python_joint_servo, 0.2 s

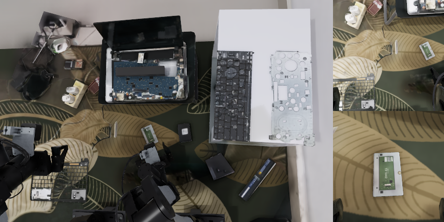R joints 39 120 14 64 13 12, 272 -11 85, 70 28 -65, 37 -93 -1, 97. L joints 12 78 97 -84 5 12, 279 225 444, 43 -1 -90, -3 -100 -1, 98. Camera 282 -194 1091, 15 12 -98, 0 -99 -12
right.servo_j([0.688, 2.098, 0.251, 1.112, 0.228, 0.216])
right.gripper.move(0.097)
left.servo_j([0.207, 1.368, 1.697, -1.466, 0.094, 0.216])
left.gripper.move(0.098)

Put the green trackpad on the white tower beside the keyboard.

right.servo_j([0.705, 2.155, 0.239, 1.196, 0.221, 0.194])
right.gripper.move(0.098)
